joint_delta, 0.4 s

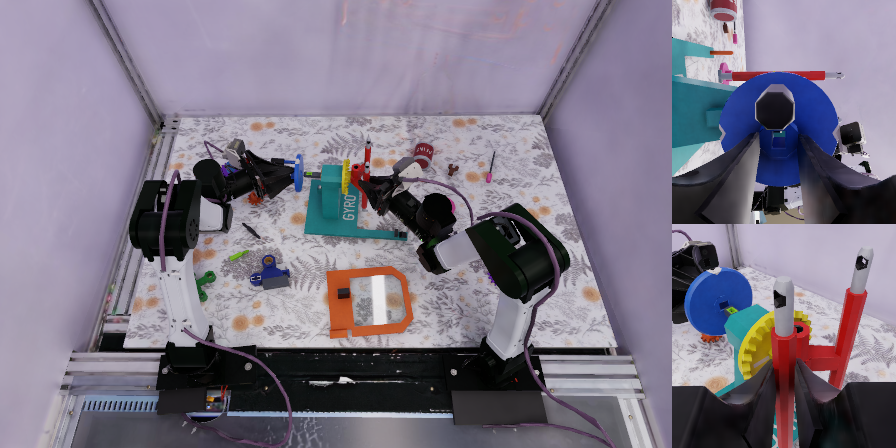R joints 28 105 35 77 -14 2, 389 -36 181, 71 69 15, 69 -72 0, 14. L joints -5 123 52 67 57 -89, 435 145 147, 54 -84 0, 1 0 100, 27. Camera -194 15 965, 51 2 -86, 1 -100 -1

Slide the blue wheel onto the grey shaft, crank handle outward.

R500500500500500500486 L500496498486500509473
